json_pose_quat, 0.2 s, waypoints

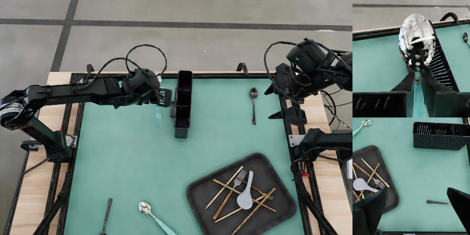R 78 -266 296, -1 53 -85, 100 0 -2, 80. L 179 96 192, 50 -43 -75, -34 -90 29, 8. Camera -298 21 1016, 42 0 -91, 0 -100 -1
{"right": {"position": [0.078, -0.266, 0.296], "rotation": [0.201, -0.682, -0.678, -0.189], "gripper": 0.080}, "left": {"position": [0.179, 0.096, 0.192], "rotation": [0.194, 0.929, -0.120, 0.292], "gripper": 0.008}}

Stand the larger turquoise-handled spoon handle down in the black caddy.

{"left": {"position": [0.203, 0.089, 0.234], "rotation": [0.192, 0.897, -0.151, 0.368], "gripper": 0.000}}
